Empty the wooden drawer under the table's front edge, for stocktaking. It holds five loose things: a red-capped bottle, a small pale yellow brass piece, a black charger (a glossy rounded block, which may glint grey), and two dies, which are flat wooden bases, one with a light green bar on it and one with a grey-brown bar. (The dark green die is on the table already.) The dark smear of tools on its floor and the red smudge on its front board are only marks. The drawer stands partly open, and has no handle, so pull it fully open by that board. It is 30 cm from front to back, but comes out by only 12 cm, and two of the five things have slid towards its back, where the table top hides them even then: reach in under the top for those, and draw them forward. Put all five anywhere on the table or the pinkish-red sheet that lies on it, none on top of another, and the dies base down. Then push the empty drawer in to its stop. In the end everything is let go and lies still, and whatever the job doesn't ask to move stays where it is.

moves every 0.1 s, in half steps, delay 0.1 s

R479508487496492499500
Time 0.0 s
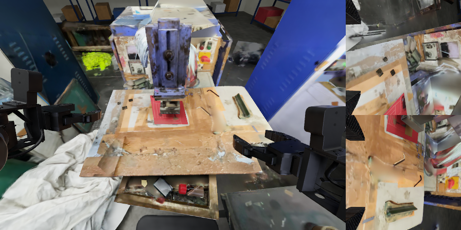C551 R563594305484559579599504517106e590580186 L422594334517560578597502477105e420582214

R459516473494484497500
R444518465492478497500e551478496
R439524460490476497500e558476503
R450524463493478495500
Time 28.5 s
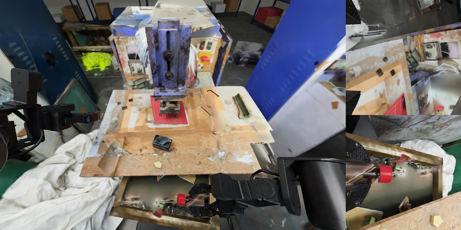C551 R517634262434575500506505600036e629549232 L422594334517560578597502477105e420582214

R501488510
hold
hold
R501472510502502502490
R500446518
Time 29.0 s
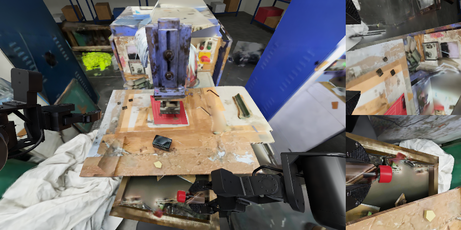C551 R517630263433575501506505600036e630547232 L422594334517560578597502477105e420582214

R498416534506504503490
R496398544508506503490
R498426562508508501490
R498460574506510499490
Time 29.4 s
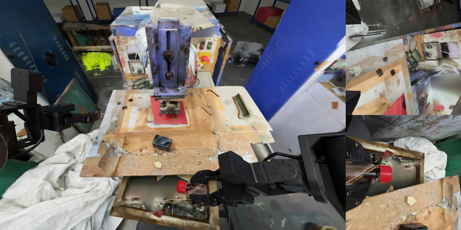C551 R517615269432574504510504599036e632542234 L422594334517560578597502477105e420582214

R498476574504510497490
R496484548504506499490
R497498540504506499490e487518510
R499510540500506498490
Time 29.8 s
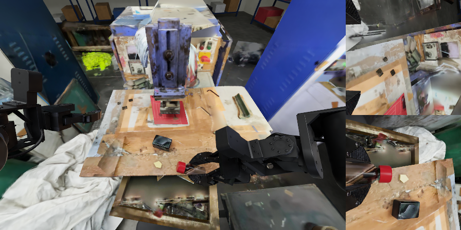C551 R516610281434575510516501599036e630542238 L422594334517560578597502477105e420582214

R497510538500506500490
R498508532500506500490
R498506528500506498490
R500502518
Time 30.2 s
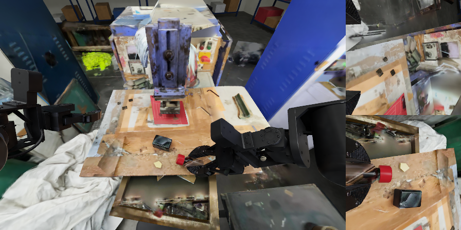C551 R516612287435575512520501598036e628546240 L422594334517560578597502477105e420582214

R498500514
R498502516
R498504518502502500490
R498504516
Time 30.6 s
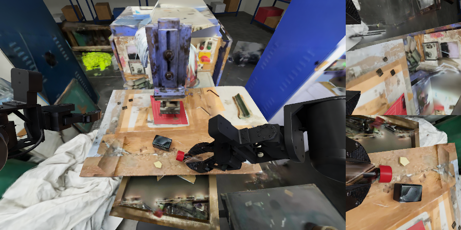C551 R516613290436576513521501598036e626547242 L422594334517560578597502477105e420582214

R498504514500504500490
R498502512
R499500508502502500521
R499498504502500500521
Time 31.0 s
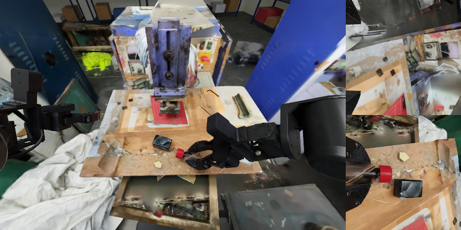C551 R516614292436576514523501597036e626547242 L422594334517560578597502477105e420582214

R500498502500500500518
R500500500500500500508
hold
hold
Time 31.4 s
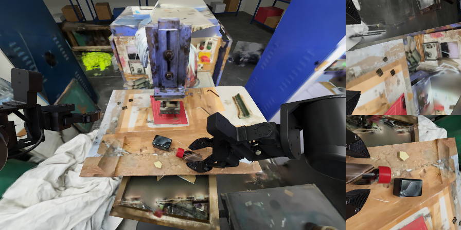C551 R516614293436576515523500597054e626547242 L422594334517560578597502477105e420582214

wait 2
R494476503506510501500
R487452504512520502500
R475442487514526502500
R469444474516530502500
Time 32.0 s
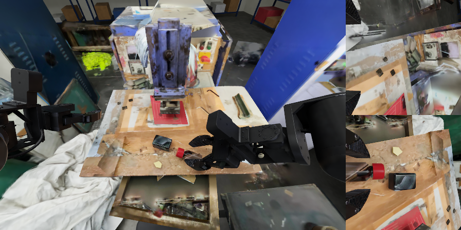C551 R515608294439574527534494594055e625549241 L422594334517560578597502477105e420582214

R460468450511526507492
R458494438506524513492
R464508439501518510494
R465526443500514514487
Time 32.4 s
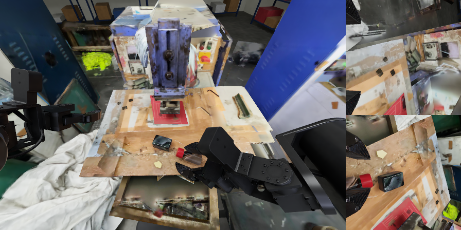C551 R508602286443568546553488584049e621558236 L422594334517560578597502477105e420582214

R462540453504516519489
R468556439498514516492
R469560446498514516487
R470564454502516518489
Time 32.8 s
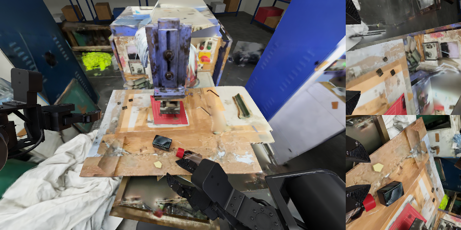C551 R501608279441558556564491576037e619565225 L422594334517560578597502477105e420582214

R474566454500514516492
R475572460500518512490
R473572474505524511492e448544437
R475564473501518508495e453536445
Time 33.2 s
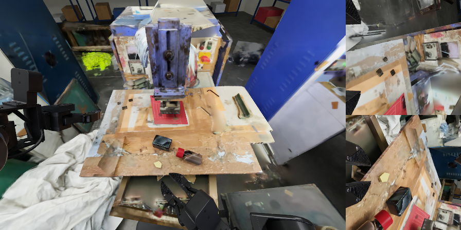C551 R496619275443547567575496566025e614571214 L422594334517560578597502477105e420582214

R479558489499518508500
R483550510503520506500
R485548508501518504500
R487538504500514502500
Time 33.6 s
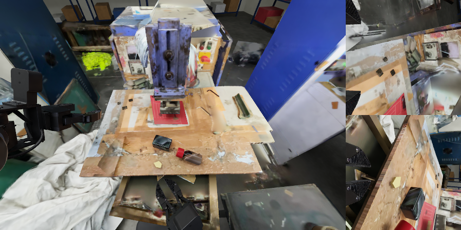C551 R491630275451543576584499555022e604578206 L422594334517560578597502477105e420582214

R491528509502510502500
R492518513502508502500
R496516514500508500500
R494512511500506502500
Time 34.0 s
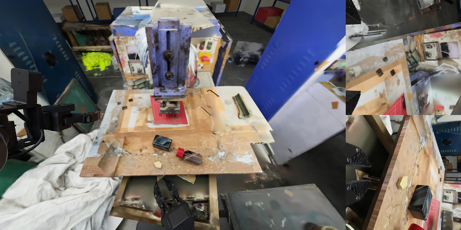C551 R490634277456541580587500549022e597581204 L422594334517560578597502477105e420582214

R495512509502506502500
R497512508
R497510508500504500500
R497508508500506500500
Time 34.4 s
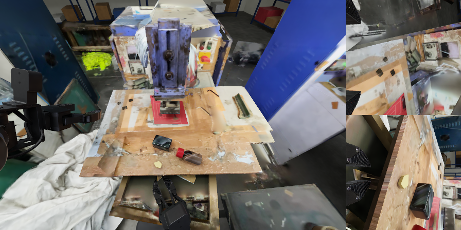C551 R489636279458540582589500545022e594583204 L422594334517560578597502477105e420582214

R497504506
R498504500
hold
hold
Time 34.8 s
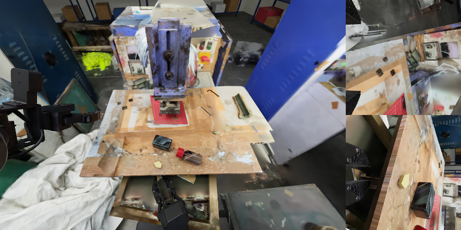C551 R488637280460540583590500543022e591584203 L422594334517560578597502477105e420582214

hold
R502502502502510502500
R501504504503522504500
R490512519501518504500
R483518538502512502500
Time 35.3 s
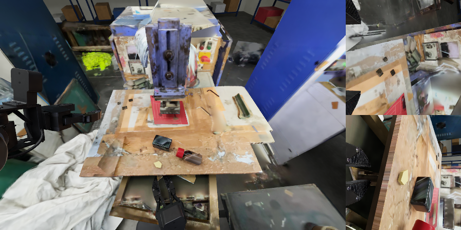C551 R488637281467538587594501535022e587585202 L422594334517560578597502477105e420582214

R485516556502508500500
R484514558
R487510553
R488510545
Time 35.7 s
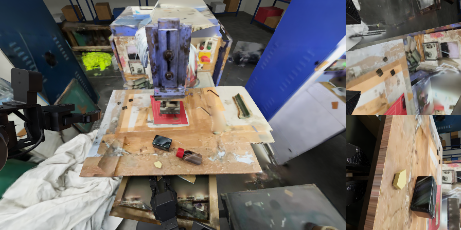C551 R485641291471537588595502531022e579587205 L422594334517560578597502477105e420582214

R493506525500498500478
R499502510500498500478
R502502502500500498486
R502502500500500498494
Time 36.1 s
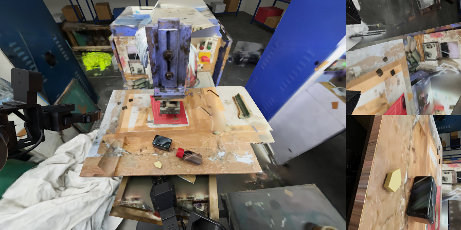C551 R483641295470537588595502531006e577588208 L422594334517560578597502477105e420582214

R502502500500500500494
R502502500500500500494
R505496476500486498494
R510488453502474498494
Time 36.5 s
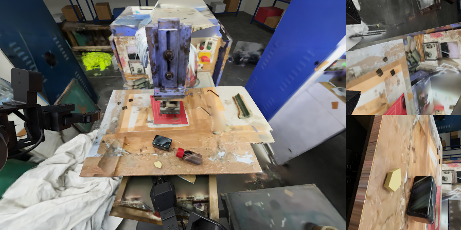C551 R484641294469537588594502533007e579587208 L422594334517560578597502477105e420582214

R514482437500468498494
R510478437500466500494
R507482459500478500494
R508482471498480498494
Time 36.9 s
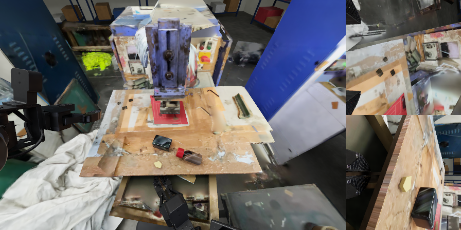C551 R487640283452538579585500552007e594583208 L422594334517560578597502477105e420582214

R502476470498478500494
R507476475500480500494
R503482480498486500494
R502482488498488500494
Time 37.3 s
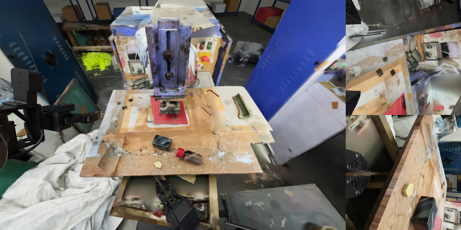C551 R488638276442541570577500564007e602579209 L422594334517560578597502477105e420582214

R500480488500488500494
R501482490500490500494
R499484490498492500494
R499484492500492500494
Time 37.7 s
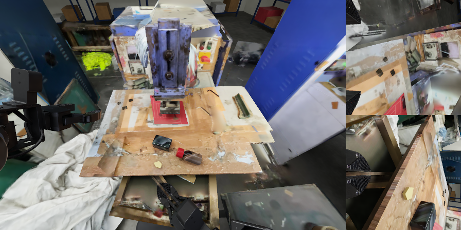C551 R489637273438544565572500570007e607577211 L422594334517560578597502477105e420582214

R497482490500490500494
R499486492500492500494
R498486498
R496490501
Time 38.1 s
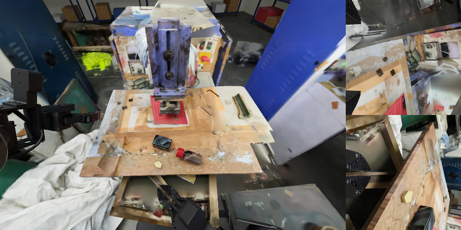C551 R490635271435545561568499573007e609575212 L422594334517560578597502477105e420582214

R494490501
R494490501
R494490501
R496492501
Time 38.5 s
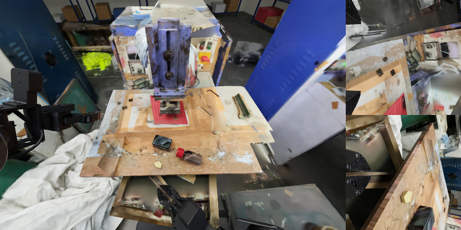C551 R490635271435545561568499573007e609575212 L422594334517560578597502477105e420582214

R498494502
R498496502
hold
hold
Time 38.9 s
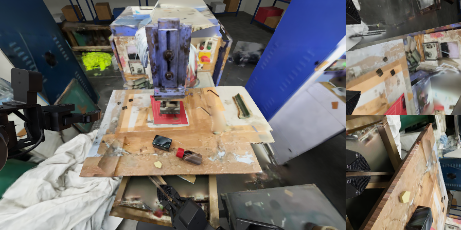C551 R489634271434545561568500573007e609575212 L422594334517560578597502477105e420582214

R503490480496486498494
R505480460493474493494
R506472452491468493494
R499464447493464495494
R492456451498464500494
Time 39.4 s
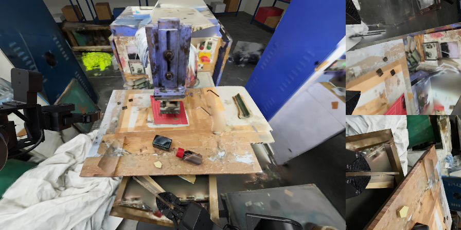C551 R489630262425550544552502585007e616569216 L422594334517560578597502477105e420582214

R484450454499464506494
R473434472506468515494
R469422492512474520494
R469436524510490515494
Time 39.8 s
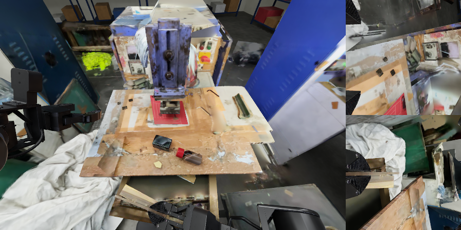C551 R484617254413543524528503596007e620565221 L422594334517560578597502477105e420582214

R474458549509504511494e483516506
R472464561509508509494e475524505
R483482536503506504494
R481494538500506500494
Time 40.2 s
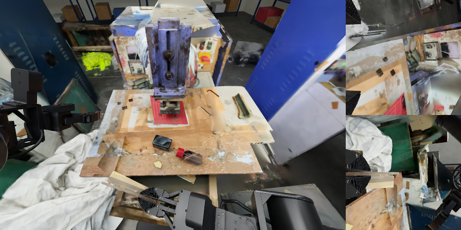C551 R478608262410534527528499596007e617567223 L422594334517560578597502477105e420582214

R473502555498510498494
R467496570502514498494
R480498548502510498494
R476506543500508498494
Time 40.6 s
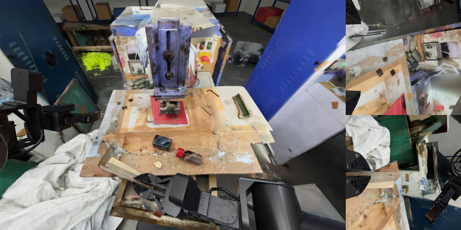C551 R473607272412535533535499594007e610572227 L422594334517560578597502477105e420582214

R467516554498510498494
R460514563498512500494
R474510543498508500494
R479514540498506498494
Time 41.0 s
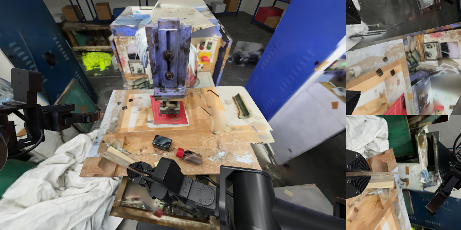C551 R466609282415536538540500591007e601577230 L422594334517560578597502477105e420582214

R478518544498506498494
R480514544500506500494e463516503
R485512534500506500494e470514500
R489514525498506500494
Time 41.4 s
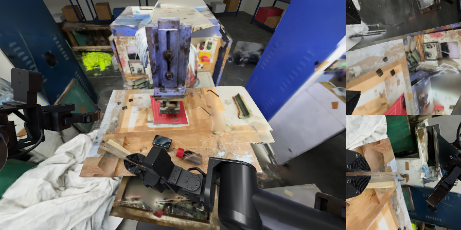C551 R461611290416536541544499590007e595580232 L422594334517560578597502477105e420582214

R491514519
R493508519
R494504517500504500494
R494504517
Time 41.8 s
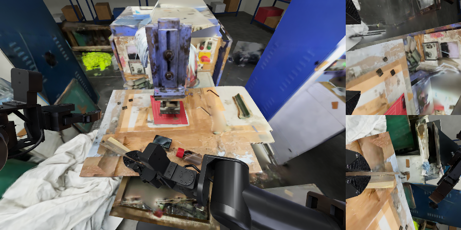C551 R459614293417537542545500589007e591581233 L422594334517560578597502477105e420582214

R496506516
R496506516
R496504514
R499502508500502500519
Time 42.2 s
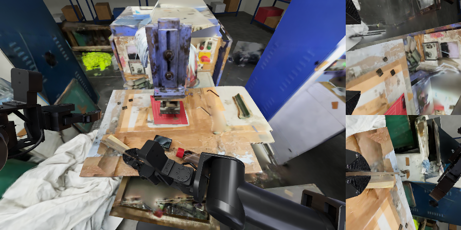C551 R458614296417537543546500589007e589581234 L422594334517560578597502477105e420582214

R501500504500502500519
R502502502500502498516
R504508501498500498507
R504508499
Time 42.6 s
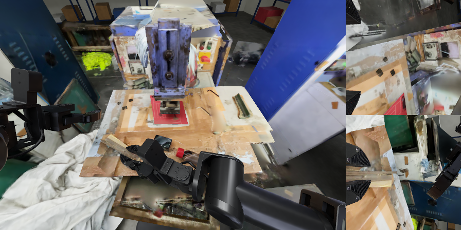C551 R458613296418536544547500588023e589581234 L422594334517560578597502477105e420582214

R504508501
R504506501
R504506501
hold
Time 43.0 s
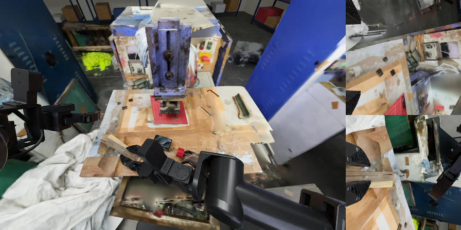C551 R458614296418537543547500588024e589581234 L422594334517560578597502477105e420582214

hold
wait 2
R520492488502510500500
R539484479504520502500
R546482456501522504500
